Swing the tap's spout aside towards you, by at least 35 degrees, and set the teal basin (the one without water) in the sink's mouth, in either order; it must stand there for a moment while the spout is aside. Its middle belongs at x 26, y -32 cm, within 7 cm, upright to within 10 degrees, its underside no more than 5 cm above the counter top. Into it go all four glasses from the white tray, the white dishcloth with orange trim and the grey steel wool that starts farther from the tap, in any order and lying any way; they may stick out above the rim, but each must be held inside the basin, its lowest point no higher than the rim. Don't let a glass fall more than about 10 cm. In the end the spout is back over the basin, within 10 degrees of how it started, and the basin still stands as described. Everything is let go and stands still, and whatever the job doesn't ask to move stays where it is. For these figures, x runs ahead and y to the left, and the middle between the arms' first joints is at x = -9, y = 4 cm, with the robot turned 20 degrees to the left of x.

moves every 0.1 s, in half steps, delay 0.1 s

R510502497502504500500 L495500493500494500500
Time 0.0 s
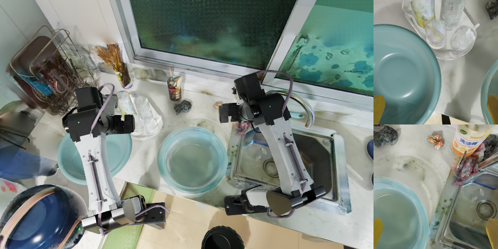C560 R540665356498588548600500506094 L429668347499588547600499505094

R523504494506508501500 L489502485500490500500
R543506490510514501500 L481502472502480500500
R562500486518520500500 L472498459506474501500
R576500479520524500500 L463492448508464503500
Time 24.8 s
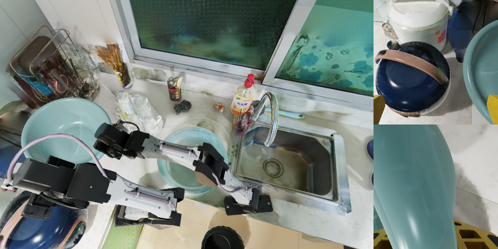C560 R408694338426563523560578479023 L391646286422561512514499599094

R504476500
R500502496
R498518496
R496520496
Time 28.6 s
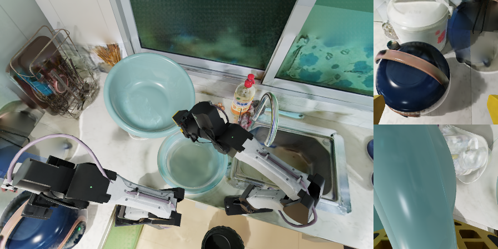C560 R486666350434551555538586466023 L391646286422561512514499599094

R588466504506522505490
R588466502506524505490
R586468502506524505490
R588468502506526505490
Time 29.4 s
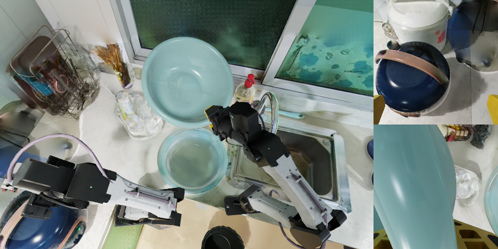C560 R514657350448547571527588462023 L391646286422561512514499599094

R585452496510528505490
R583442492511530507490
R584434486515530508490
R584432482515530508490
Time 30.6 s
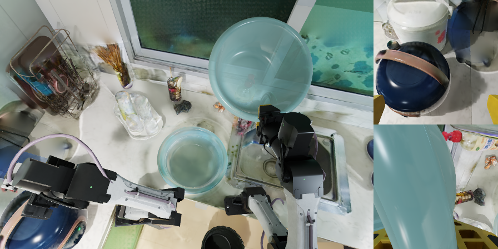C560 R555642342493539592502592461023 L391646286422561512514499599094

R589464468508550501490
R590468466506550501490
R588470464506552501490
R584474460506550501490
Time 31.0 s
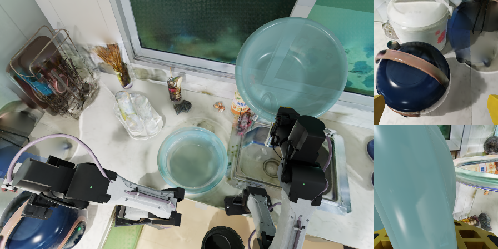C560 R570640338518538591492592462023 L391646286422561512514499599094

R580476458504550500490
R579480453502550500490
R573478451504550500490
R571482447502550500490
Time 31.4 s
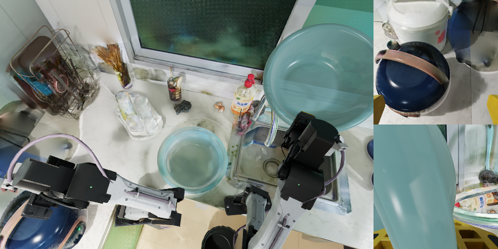C560 R583639331543539582482592466023 L391646286422561512514499599094

R570488442500552502490
R564496438498552504490
R558504435497550506490
R550520435495548508490
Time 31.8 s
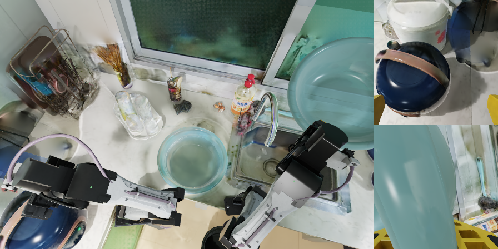C560 R593640321563541566472591470023 L391646286422561512514499599094

R542532440495544512490
R527558452492532517490
R518578460488526521490
R509580469490520523490
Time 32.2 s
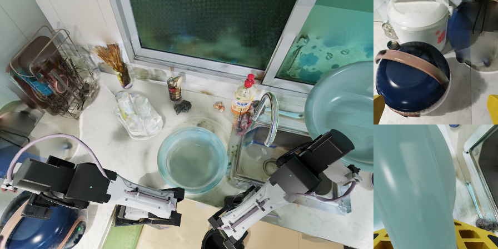C560 R600646312573549548459587473023 L391646286422561512514499599094

R502580480490512521490
R497582486490508521490
R493584489490506523490
R493586491490504523490
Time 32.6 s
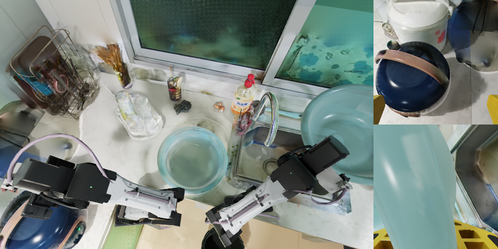C560 R600660309568561540447579469023 L391646286422561512514499599094

R492586495490504521490
R492584497492502519490
R492584499492502517490
R494582503492502515490
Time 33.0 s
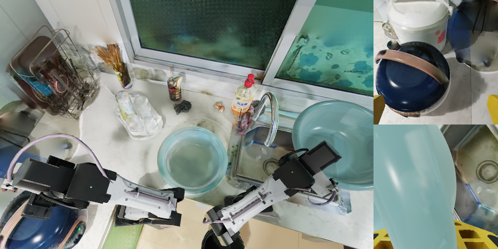C560 R599675308560572535438570464023 L391646286422561512514499599094

R493580507494502516490
R495580508495504514490
R495582508495506510490
R495580508495506508490
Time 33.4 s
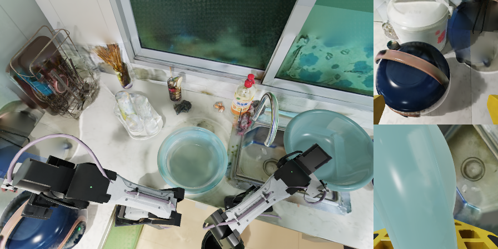C560 R597690310552578534433563460023 L391646286422561512514499599094

R497580508495508506490
R497580510496510504490
R497578510498510504490
R497580510498512504490
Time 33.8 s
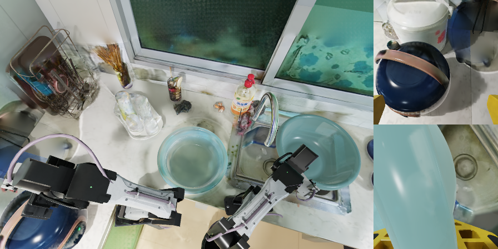C560 R596704314549581534431559458023 L391646286422561512514499599094

R497580510498512502490
R495578510498512500490
R495578508498512500490
R497580508498514500490
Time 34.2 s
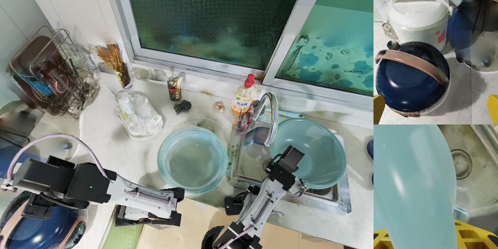C560 R594717318547582534430558458023 L391646286422561512514499599094

R499578506496514500490
R498576500494512499490
R501566494494512499490
R503546490494512497490
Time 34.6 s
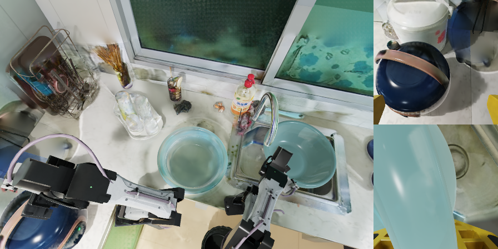C560 R593730322546581535429558459023 L391646286422561512514499599094

R505538488494510497490
R507534489494510497490
R505534488494508497490
R503530486492508497490
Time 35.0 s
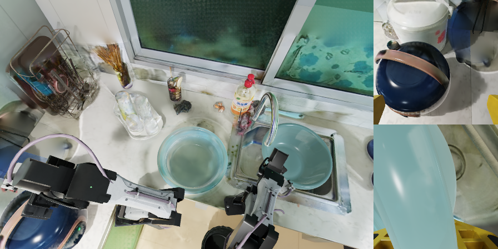C560 R592736322546582535429557460023 L391646286422561512514499599094

R505524486494508497490
R507520489494508495490
R507520489494508495490
R505518486494508495490
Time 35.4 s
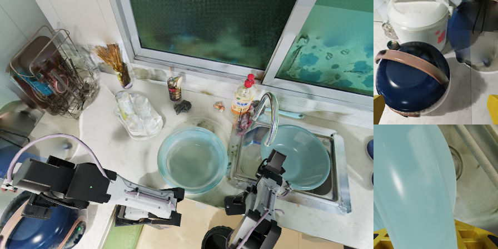C560 R592739322546582534428557460023 L391646286422561512514499599094

R506516484494508497490
R505514486494506495490
R507512489494506495490
R505510486494506497490
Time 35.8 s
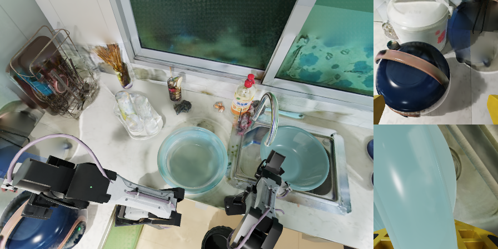C560 R592741322546582534428557460023 L391646286422561512514499599094

R505508486494506497524
R507506487494506495524
R505506486494506497520
R504510484492506497500
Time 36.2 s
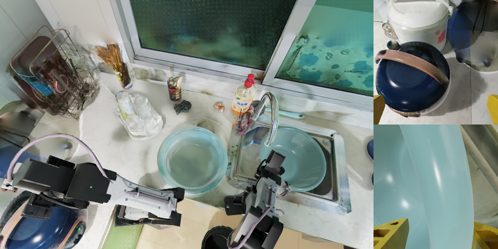C560 R593741323547581534429558461045 L391646286422561512514499599094

R501510486494506499500
R499510488494504499500
R499506492
R498504496
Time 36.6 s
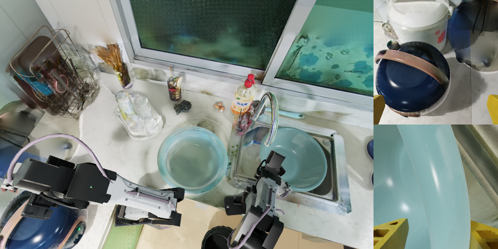C560 R593742321549581532429558461046 L391646286422561512514499599094

R496504498
R496504498
R496504498
R496504498
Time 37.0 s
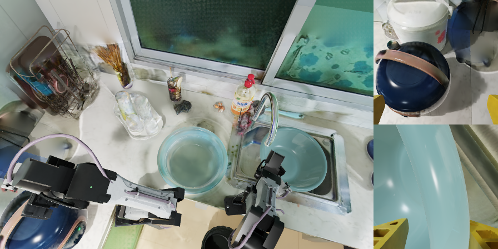C560 R593742321550581531429559461046 L391646286422561512514499599094

R496504498
R498502500
R498502500
R498502500
R498502500
R498502500
hold
R492494495498498504500
R487484493495496506500
R479464490495494506509
R476446496496492504509
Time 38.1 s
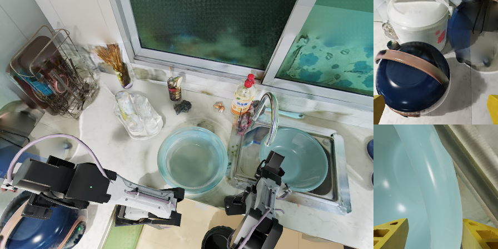C560 R592741319547583528428555459047 L391646286422561512514499599094

R483430492494486499509
R496414500499480492505
R517400514504470480500
R528398519505460472500
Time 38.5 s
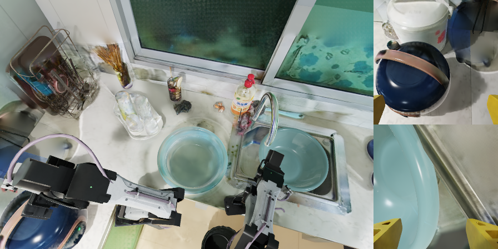C560 R587735313542588523429547448058 L391646286422561512514499599094

R533404511499454468500
R533406507495450465500
R531406509491448465500
R527406509491446465500
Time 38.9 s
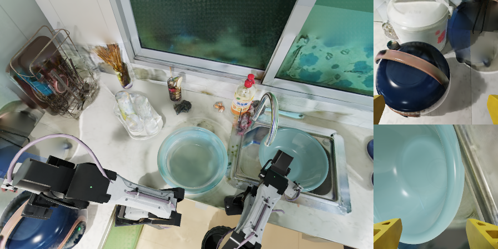C560 R591724313547584528445552435058 L391646286422561512514499599094

R521408510491444465500
R517410512492444463500
R509414515492442463500
R503416514492444463500
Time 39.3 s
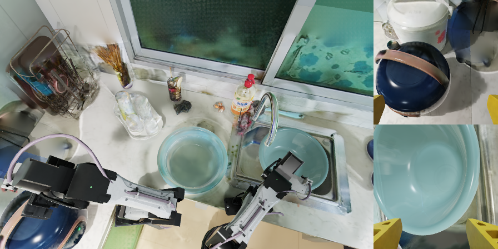C560 R593714312550580533469552421058 L391646286422561512514499599094

R496418516493444463500
R494420520495444463500
R488424521495444463500
R482426522498444462500
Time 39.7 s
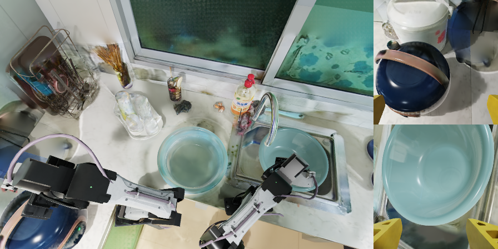C560 R592707313550576541497549413058 L391646286422561512514499599094

R478428524498446462500
R473428526500446462500
R471430525499446464500
R469430525501446464500
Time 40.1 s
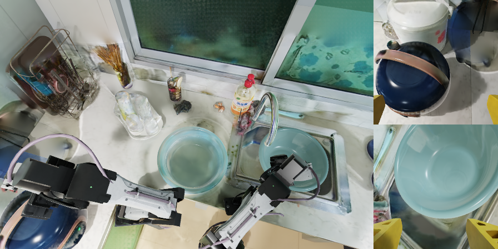C560 R589702315548572549525543413058 L391646286422561512514499599094

R467430525504446462500
R463428527504446462500
R461430524506446460500
R464430523506448460500
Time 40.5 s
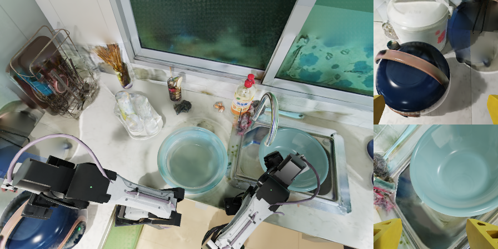C560 R584697319543568559551535422058 L391646286422561512514499599094

R466430521508452461500
R462430520508450461500
R464430519508452461500
R466430515510454461500
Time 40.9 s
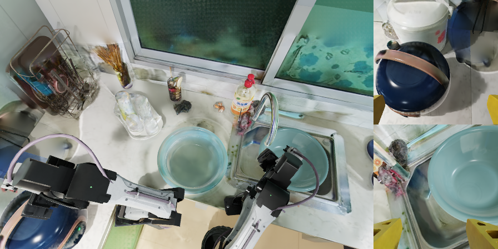C560 R578692322535564569574525438058 L391646286422561512514499599094

R466430515512456461500
R466430515512456459500
R469432525516458459500
R481436532522464458500
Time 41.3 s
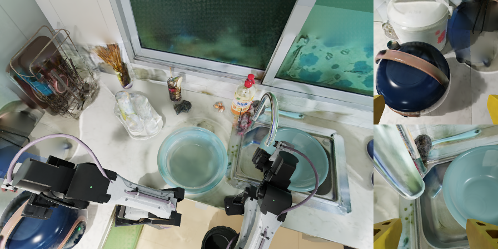C560 R571687326524559577591513461058 L391646286422561512514499599094

R496454538523480468500
R507476535520490478500
R511494531513496485500
R510494525513498489500
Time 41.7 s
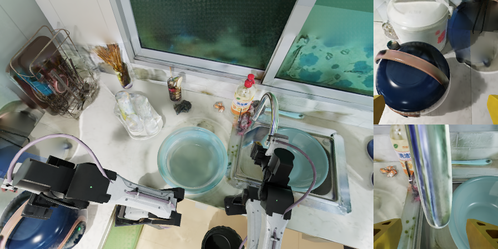C560 R569683332521549585597503474058 L391646286422561512514499599094

R506490521513498491494
R506492519511498493494
R506488517511500495500
R506488517511500495500
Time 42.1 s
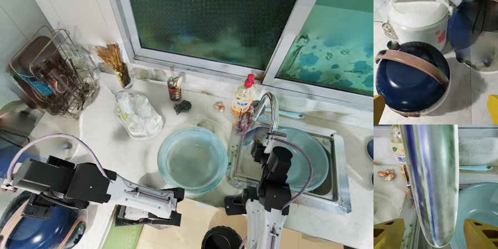C560 R570685336522546586597501475053 L391646286422561512514499599094

R506490517511500495500
R506492517508500497500
R505488511506500497500
R503486506506500497500
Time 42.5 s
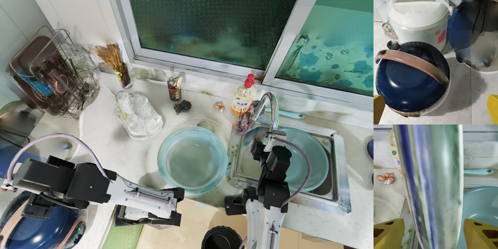C560 R571685338522543587597501475053 L391646286422561512514499599094

R504484504506500497500
R504484504506500497500
R504482504506500497500
R504482504506500497500
R502486502506500497500
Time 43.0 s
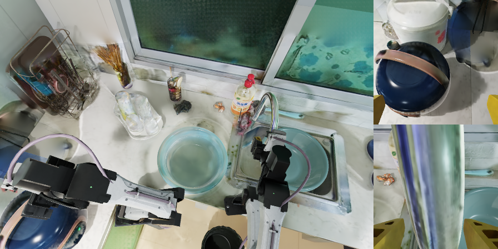C560 R571685339522543588597501475053 L391646286422561512514499599094

R502490502
R500492500
R500496498
hold
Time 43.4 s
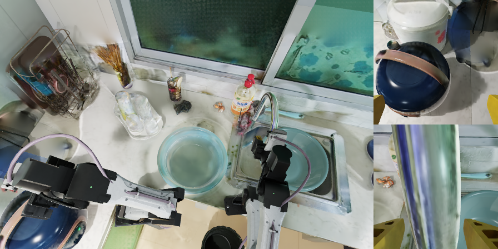C560 R571684339523541588597500475053 L391646286422561512514499599094

hold
hold
hold
hold
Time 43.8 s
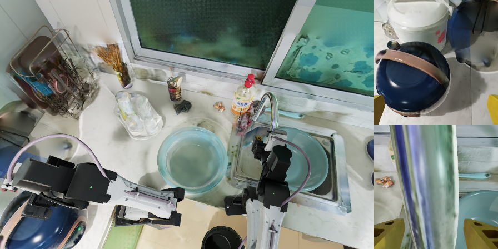C560 R571684339523541588597500475053 L391646286422561512514499599094

hold
hold
hold
R500500500500500502464
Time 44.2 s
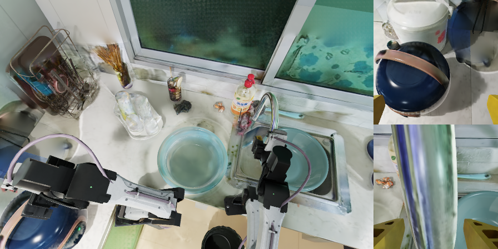C560 R571684339523540589597500475053 L391646286422561512514499599094

R500500500500500502464
R498498502500498502483
R498498502500498500494
R504498500500502500494
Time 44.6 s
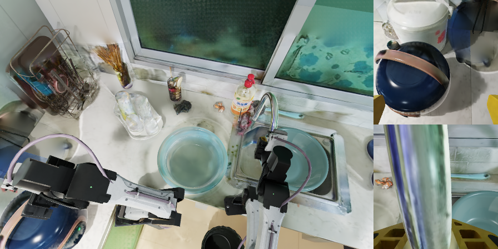C560 R572684339524540588597500474023 L391646286422561512514499599094

R510498501500506502494
R524500500500512502504
R538500500500518500500
R552500501500526502500
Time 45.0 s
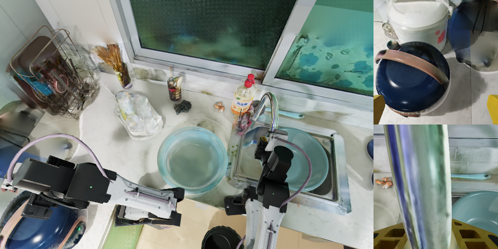C560 R572684339523540589597500475023 L391646286422561512514499599094

R570500501500536502500
R586502502498544502500
R590502503498546502500
R592504507500544504500
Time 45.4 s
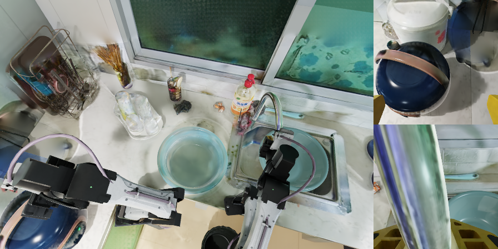C560 R579683339532540586594498466023 L391646286422561512514499599094

R596504509501546506500
R593506513503542510500
R589506515505540513500
R586506520505536515500
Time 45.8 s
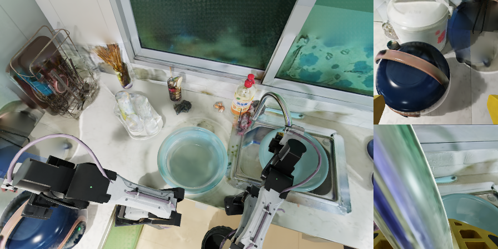C560 R591683342546539580588493453023 L391646286422561512514499599094

R582506524507532515500
R578506530506528517500
R571506533508526519500
R567504539508522521500
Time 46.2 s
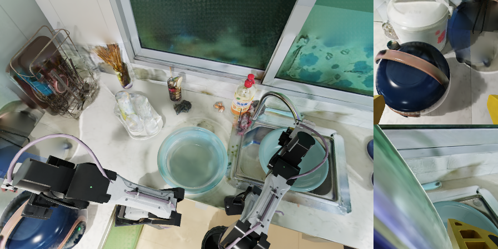C560 R603683347555538574582491444024 L391646286422561512514499599094

R564504542508520519490
R556502542510518519490
R547502537512516521490
R535502530514516523490
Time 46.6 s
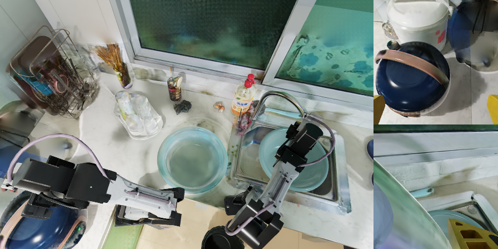C560 R612683353557538572581489442024 L391646286422561512514499599094

R530502523512518523490
R525502516510520523539
R519502510510520523539
R512502505506514517523
